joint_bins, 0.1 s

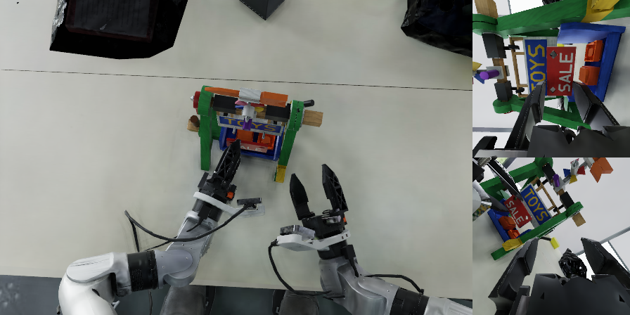R joints -41 -66 80 -33 5 21 -59, 297 -85 130, 92 37 15, 8 -53 84, 67. L joints -38 38 -74 -15 34 55 21, 343 34 80, 95 -33 -1, -1 0 -100, 38. Camera 145 19 834, 24 2 -97, 10 -100 0

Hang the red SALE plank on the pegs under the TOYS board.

128 128 128 128 128 128 128 212 128 128 128 128 128 128 128 0
